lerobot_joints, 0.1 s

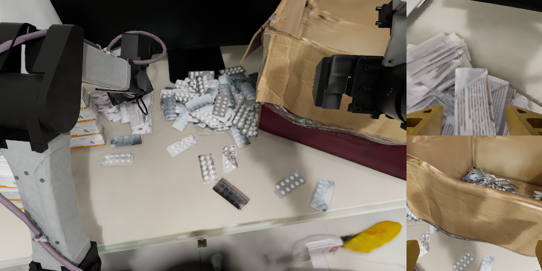R joints 23 51 64 -48 19 13, 269 -173 309, 84 2 -55, 1 -100 -1, 94. L joints 0 117 70 -1 -29 -29, 497 311 54, 58 49 -65, 64 -77 0, 51. Camera -57 -6 573, 62 12 -78, 14 -99 -5
{"right_j1.pos": 23.2, "right_j2.pos": 51.2, "right_j3.pos": 64.2, "right_j4.pos": -48.2, "right_j5.pos": 18.6, "right_j6.pos": 12.9, "right_grip.pos": 100, "left_j1.pos": -0.2, "left_j2.pos": 117.3, "left_j3.pos": 69.8, "left_j4.pos": -1.0, "left_j5.pos": -28.9, "left_j6.pos": -28.7, "left_grip.pos": 55}

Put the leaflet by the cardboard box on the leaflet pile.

{"right_j1.pos": 23.2, "right_j2.pos": 51.2, "right_j3.pos": 64.2, "right_j4.pos": -48.2, "right_j5.pos": 18.6, "right_j6.pos": 12.9, "right_grip.pos": 100, "left_j1.pos": -4.2, "left_j2.pos": 109.7, "left_j3.pos": 73.2, "left_j4.pos": -13.1, "left_j5.pos": -32.1, "left_j6.pos": -32.4, "left_grip.pos": 54}
